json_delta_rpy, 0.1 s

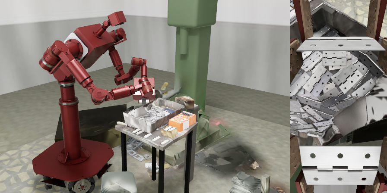R 384 11 167, -23 66 -71, -94 -34 -1, 63. L 370 49 182, 26 -71 -66, -94 -34 -1, 63. Camera 1001 -1681 858, -32 88 -34, 94 34 0

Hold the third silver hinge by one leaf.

{"right": {"grip": 0.67}, "left": {"position": {"x": 0.4, "y": -1.1, "z": 0.9}, "grip": 0.76}}
